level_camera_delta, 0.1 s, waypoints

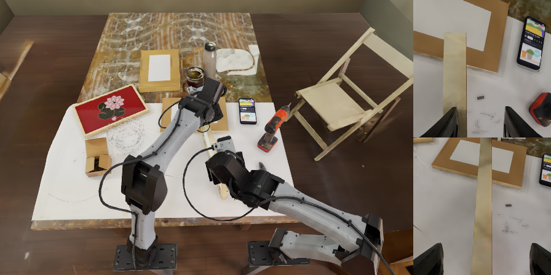R 57 680 379, -20 58 79, 95 -7 29, 69. L 19 690 570, 11 79 60, 92 -31 24, 37. Camera 929, 1 83 56, 100 -2 0

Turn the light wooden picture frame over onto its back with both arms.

R503515496500500501494 L499530498493498505499
